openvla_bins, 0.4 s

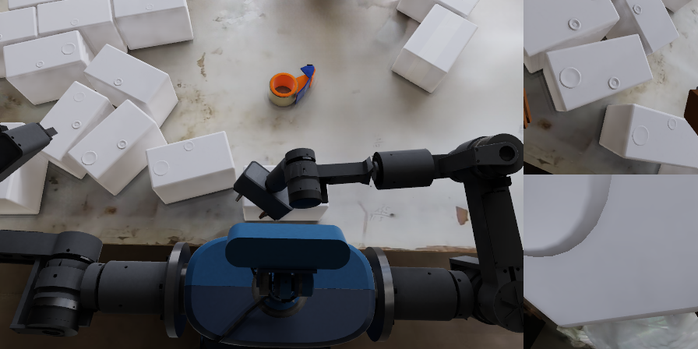R -28 80 990, -35 38 86, 80 60 6, 68. L -437 -61 760, 1 -32 95, 81 -55 -20, 68. Camera 1100, 1 -33 -94

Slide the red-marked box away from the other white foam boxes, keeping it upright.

134 111 134 127 138 142 254 133 122 136 119 128 123 255
